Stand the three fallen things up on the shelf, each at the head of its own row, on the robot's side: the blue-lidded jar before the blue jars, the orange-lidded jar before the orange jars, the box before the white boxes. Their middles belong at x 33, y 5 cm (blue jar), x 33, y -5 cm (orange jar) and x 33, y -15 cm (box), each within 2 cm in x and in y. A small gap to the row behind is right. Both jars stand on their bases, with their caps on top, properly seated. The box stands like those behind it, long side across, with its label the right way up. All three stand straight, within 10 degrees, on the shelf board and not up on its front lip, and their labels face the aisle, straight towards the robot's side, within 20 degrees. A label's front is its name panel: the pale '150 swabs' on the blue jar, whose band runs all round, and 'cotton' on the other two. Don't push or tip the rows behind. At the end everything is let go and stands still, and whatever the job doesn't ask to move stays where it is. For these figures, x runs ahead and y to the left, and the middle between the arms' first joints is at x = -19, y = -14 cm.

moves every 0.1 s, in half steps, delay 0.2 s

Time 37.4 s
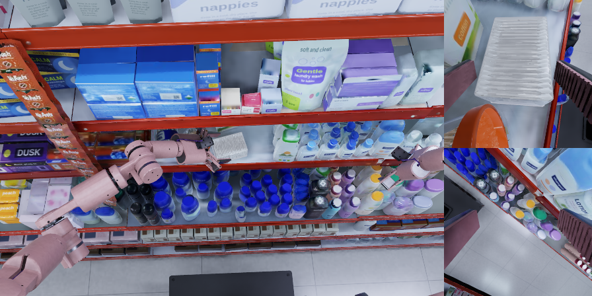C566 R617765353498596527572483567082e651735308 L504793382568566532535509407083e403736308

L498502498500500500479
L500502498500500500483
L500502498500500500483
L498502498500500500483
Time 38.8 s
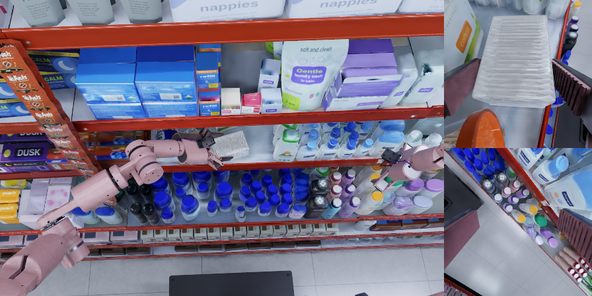C566 R608765353496596527559481578082e647733311 L506789381568566533537507408072e403738306

R386494493504436490500 L554474418446472459490
R384496493504436490500 L552486422430480457490
R384496493504436490500e436472537 L557488439426486459490
R384496493506438490500e436470533 L565492445424492460490
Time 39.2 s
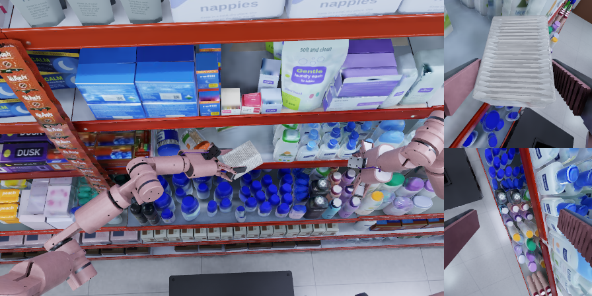C566 R586764351490596526516476596082e639727319 L516782366578557527552467421072e407746297

R386492493508438490500 L570492459432494465490
R384492493508440492500 L575492469439496467490
R394492493506446494500 L559490475453498476490
R404494492506450494500 L541486478465498484490
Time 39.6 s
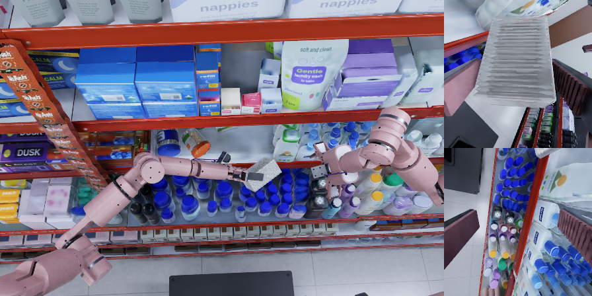C566 R562763350485596524469472591082e625722325 L529782354591542505540419456072e414744298

R436506497504468496500 L519492487482498493490
R466516500502486498500 L504498498
R488512501
hold
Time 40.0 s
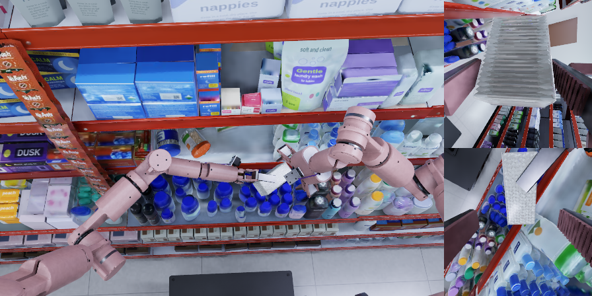C566 R545763349481595523443470577082e614719327 L537780350594533498531408475072e421742299

hold
hold
R498512504
R494526508
R491540512
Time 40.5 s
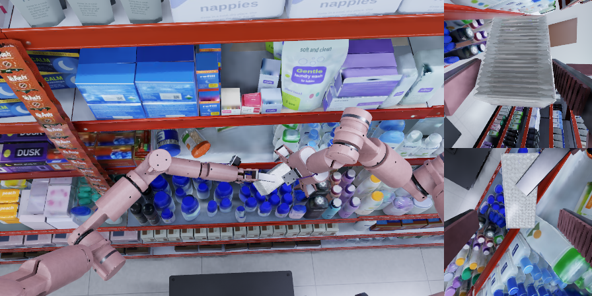C566 R544765349481595523442470576082e613720327 L537779350594533498531408475072e421742299

R489546514
R492540510
R494534506
R496526506
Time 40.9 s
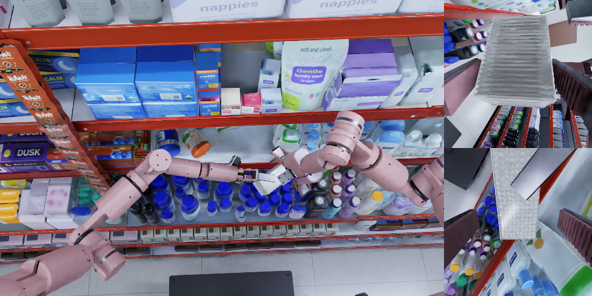C566 R542773352481595523442470576082e614723325 L537779350594533498531408475072e421742299

R498520504
R498510502500500500460
R500504500500500500460
R500500500500500500460
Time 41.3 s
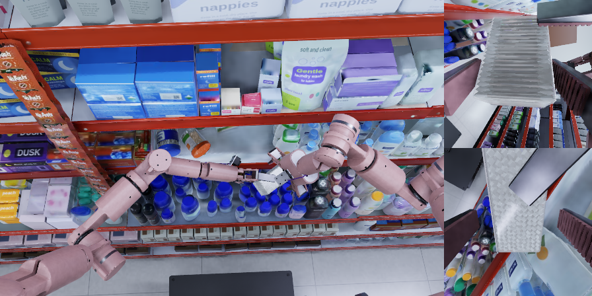C566 R541778353481595523442470576077e614725323 L537779350594533498531408475072e421742299

R500500500500500500460
R500500500500500500460
R500500500500500500460
R500500500500500500460
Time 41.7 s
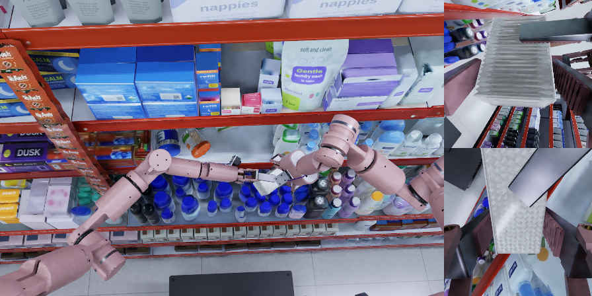C566 R541778353481595523442470576045e614725323 L537780350594533498531408475072e421742299

hold
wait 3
L500500500500500500514
L500498500500500500511
L500500500500500500510
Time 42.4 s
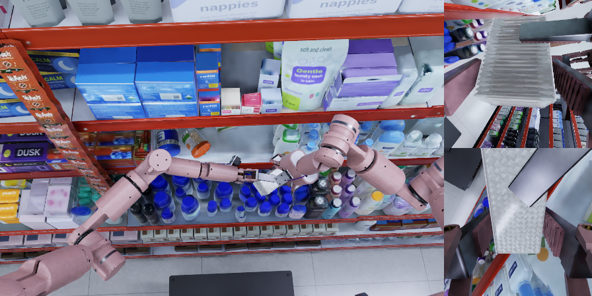C566 R541778353481595523442470576045e614725323 L537780350594533498531408475072e421742299

hold
hold
hold
hold
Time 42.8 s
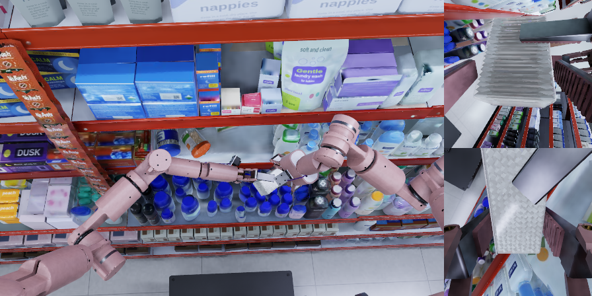C566 R541778353481595523442470576045e614725323 L537780350594533498531408475081e421742299

L494498500
L488494499
L474492501
L464490500
L449486488
L435484475502502500500
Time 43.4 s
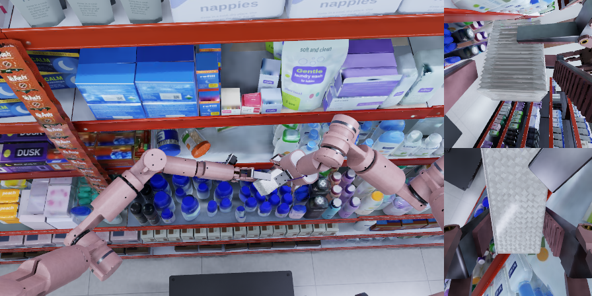C566 R541778353481595523442470576045e614725323 L533777350594533498531408475081e417743298

R488502505500508500490 L445500433512504501500
R477504513502514498490 L461512398520506501500
R457506514502532496490 L465518388516506501500
R441506511502550494490 L465516398514504501500
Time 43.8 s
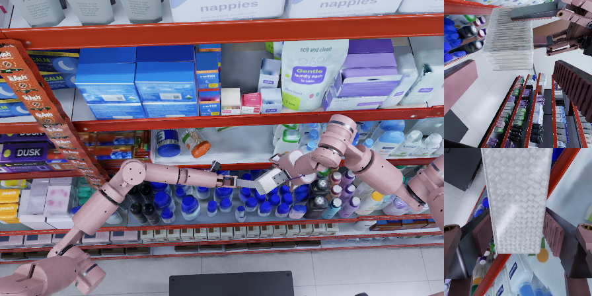C566 R540779354483595524445470578045e610725323 L522775341594533499531410468081e407750289

R421502526510556496490 L471512425510502500500
R410500546518560497490 L480508449
R415502558516546501490 L489506475
R423504565514532505490 L496502494
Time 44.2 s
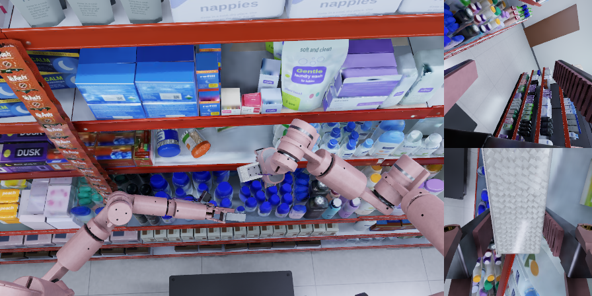C566 R527780361497594534478466591045e590721319 L516778323594533499530414459081e398757272

R449514560506516506490
R462518542498502506490
R485520527
R494516508
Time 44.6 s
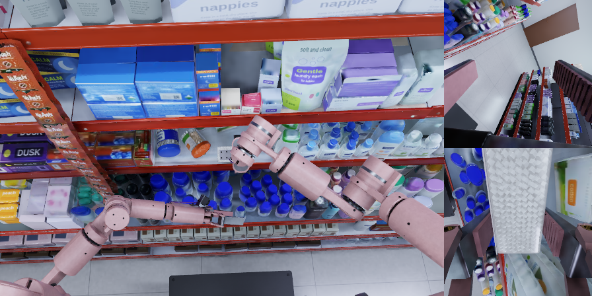C566 R513782374502591541497459591045e571712314 L515778321594533499530414459081e397757270

R500510502
hold
hold
hold
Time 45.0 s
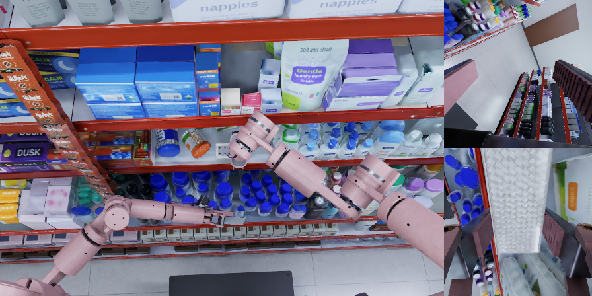C566 R512785376501591540498460591045e569709313 L515778321594533499530414459081e397757270

R500506500
R498510500
R500510498
R500508498
R500506500
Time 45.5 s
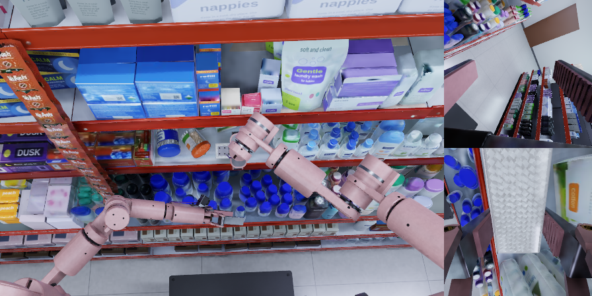C566 R512786376501591541498460591045e569709313 L515778321594533499530414459081e397757270

R500506500
R500504500500500500537
R500500500500500500537
R500502498500500500533
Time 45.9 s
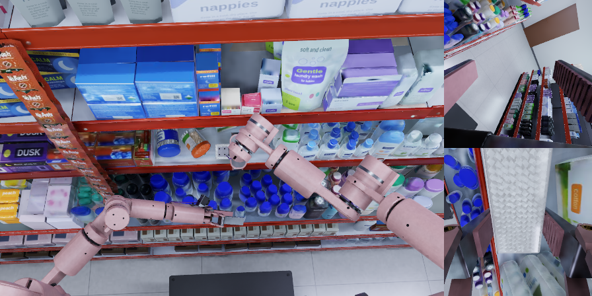C566 R512787376501591541497459591046e569709313 L515778321594533499530414459081e397757270

R500500500500500500515
hold
hold
hold
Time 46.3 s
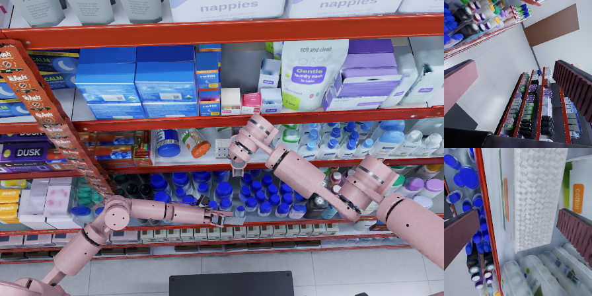C566 R512787376501591541497459591081e569709313 L515778321594533499530414459081e397757270

hold
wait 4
R500490492 L496500508514500505500
R501480486 L491500518526500511500
R515468469498500500500 L483502531543500518500
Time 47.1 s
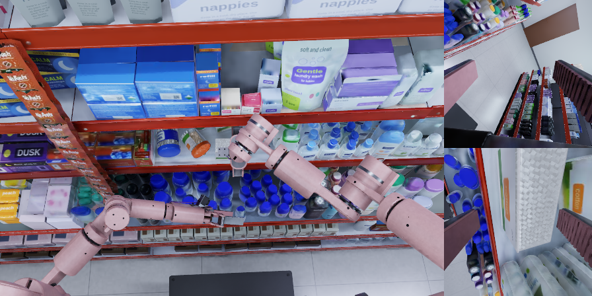C566 R512787376501591541497459591081e569710313 L515778322594534500531415457081e397757270

R532464451494502500500 L476502543559502525500
R561474435492500504500 L468504553573506533500
R586486422488498505500 L461506562584508540500
R593492428484496509500 L461508564584510548500
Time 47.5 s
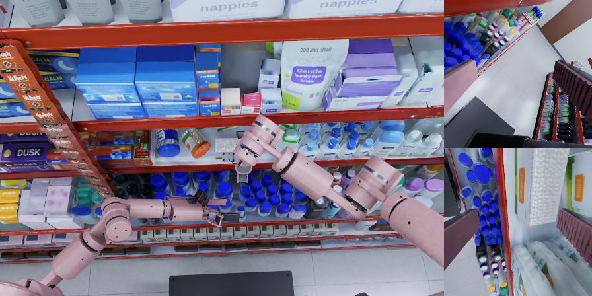C566 R517780367501593537498463593081e576715315 L510779330587546515542442430081e396757270

R589488438481494513500 L463508562582512554500
R568490455486496509500 L467502565573516561500
R545492470490498504500 L467502563565518569500
R521496485 L471492565557522577500
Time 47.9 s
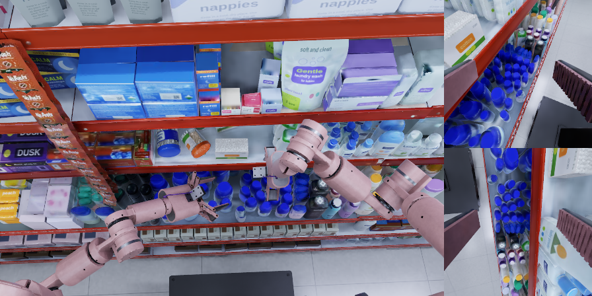C566 R534777352493596526497474597081e595726319 L501781344569560541544512411081e398757272

R506500498 L473490563548522582500e578470584
L475482567538524586500e594458580
L473486561528524587500
L471478563522530589500
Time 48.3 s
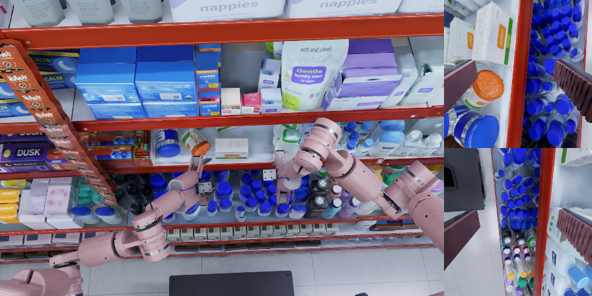C566 R539777349492597522497477597081e599728319 L493781358536572559505562422081e409751288

L465478560514530593500e587428566
L465478558504528586500e588432544
L470486551496526578500
L478494539498516550500
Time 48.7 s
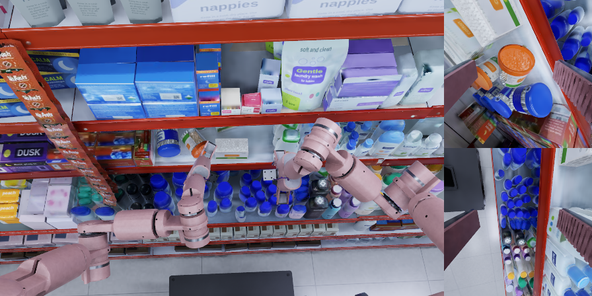C566 R539777349492597522497477597081e599728319 L485779370497576565446554435081e427738303

L491504528499508524500
L495506514498504510500e517504489
L498502504e511512484
L500504498
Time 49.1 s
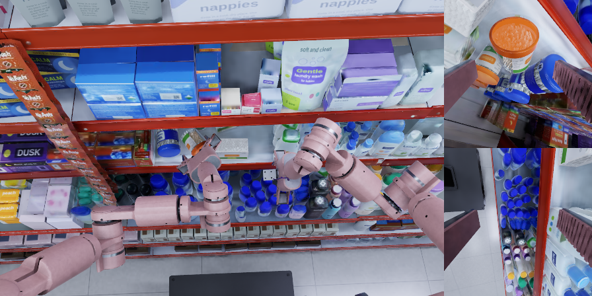C566 R539777349492597522497477597081e599728319 L481779377480573565425531441081e436729308

hold
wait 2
L500510506
L499522512
L497534520
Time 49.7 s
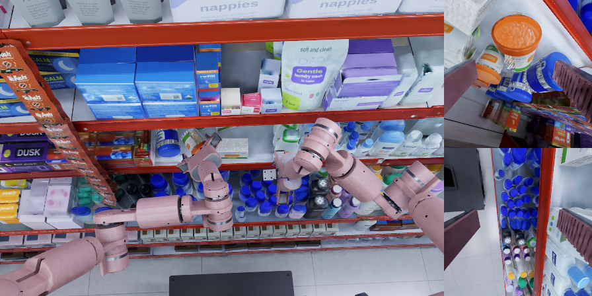C566 R539777349492597522497477597081e599728319 L481779378480573565425531442081e437730306

L495540524e509518478
L493540522e511520474
L495542516
L495532516
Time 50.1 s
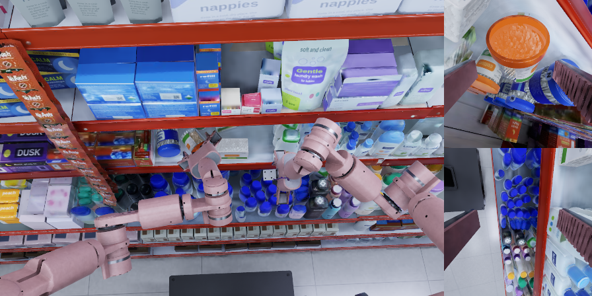C566 R539777349492597522497477597081e599728319 L480787383480573565425531442081e438732304

L497524514
L498518510
L498512510e508504490
L500506506500500500460e508504490
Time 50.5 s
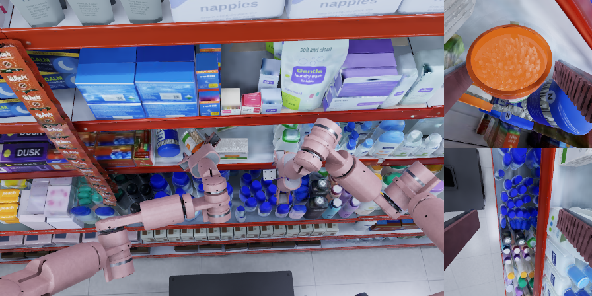C566 R539777349492597522497477597081e599728319 L480793385480574564425530442081e439733303

L502504498500500500460
L500502498500500500460
L500500500500500500460
L500500500500500500460
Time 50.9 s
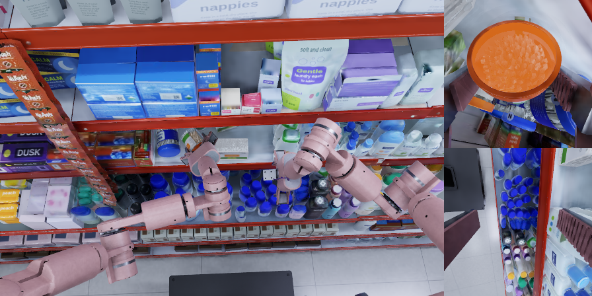C566 R539777349492597522497477597081e599728319 L480793387480573565425531442063e440733302

L500500500500500500460
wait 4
L500494500
L500486500
L500474498500498494490
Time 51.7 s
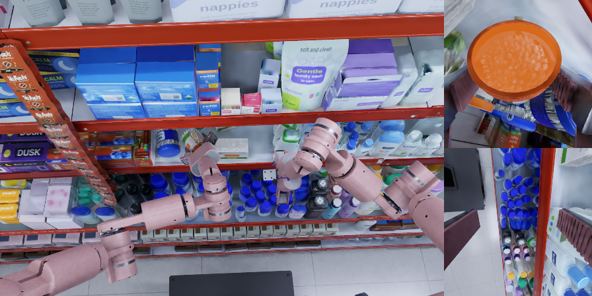C566 R539777349492597522497477597081e599728319 L480793387480573565425531442063e439733302

L502462494501494488490
L505452480500478456490
L509444468501464424490
L507466476496462414490
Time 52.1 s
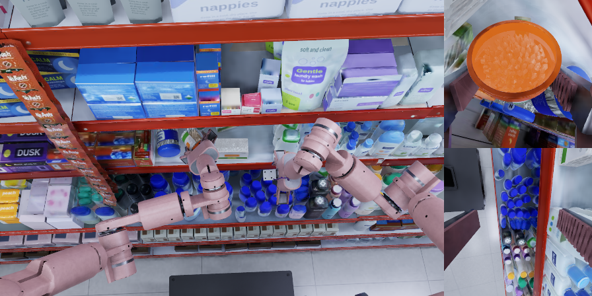C566 R539777349492597522497477597081e599728319 L481787385484575564431538438063e437735301

L509488486492466412490
L504506494486470413490
L504518500480472413490e434544447
L504518504466472416490e447522472
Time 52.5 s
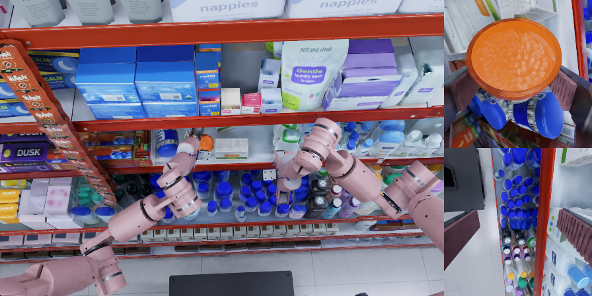C566 R539777349492597522497477597081e599728319 L484780381524576560491564423062e425747291

L502516504456474422490
L502510506449474432490
L500510506445476441490
L500510508464486464490
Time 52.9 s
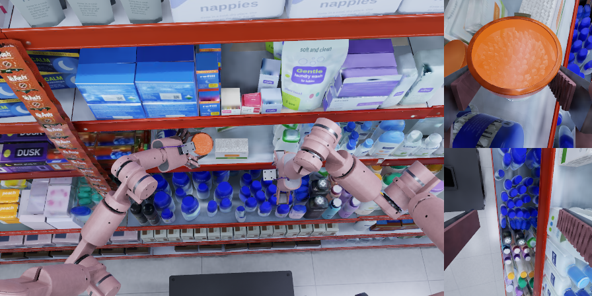C566 R539777349492597522497477597081e599728319 L486784381553570547533534412061e417751286

L498516508481494483490
L500512502492498494490
hold
hold
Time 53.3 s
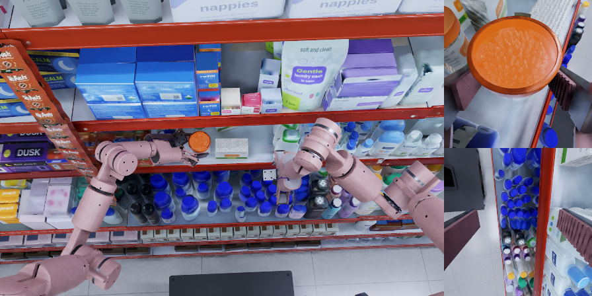C566 R539777349492597522497477597081e599728319 L486788381566566536546502411061e415748290

hold
hold
L502504502
L502510502498500500490
L500510500
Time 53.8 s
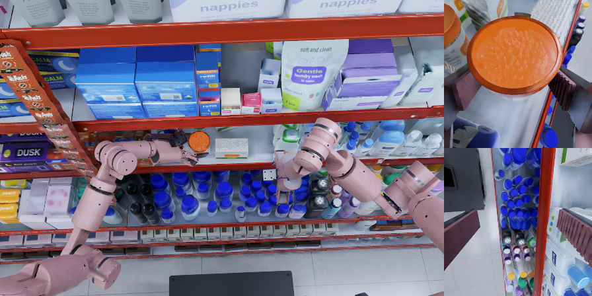C566 R539777349492597522497477597081e599728319 L486788382566566536546502411061e415748291

L500508500
L500506500
L500504500
L500504500500500500522
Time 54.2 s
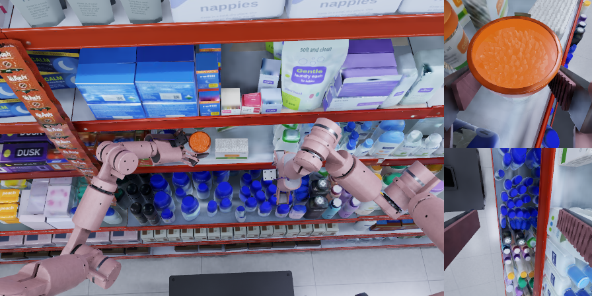C566 R539777349492597522497477597081e599728319 L486789382566566535546502411061e415748291

L500502500500500500522
L500500500498500500520
L500500500498500500506
hold
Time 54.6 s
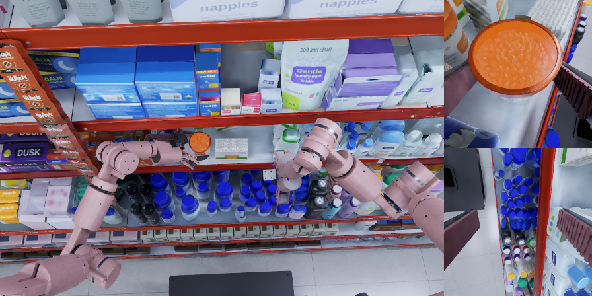C566 R539777349492597522497477597081e599728319 L486790382566566535546502411079e415748291

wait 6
L502492500
L504482502
L502468502508502502500
L498458498516504507500
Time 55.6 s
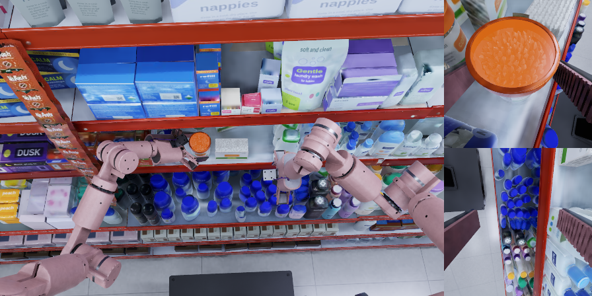C566 R539777349492597522497477597081e599728319 L486789382566567534545501411082e415748291

L473464483545516528500
L449472470572526547500
L446484461573530557494
L450490464569528563494
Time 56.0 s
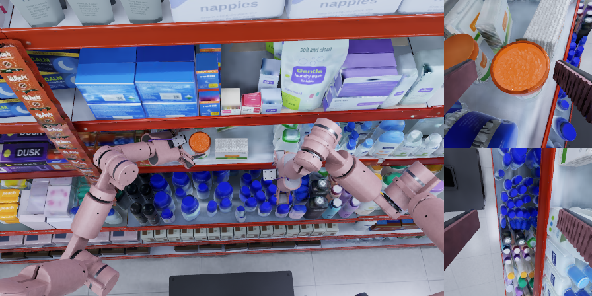C566 R539777349492597522497477597081e599728319 L482780381559565547536531412082e413751286

L463494472561528571495
L473498477555528577500e465508476
L485496485548528582500e476500509
L492502490542526588500
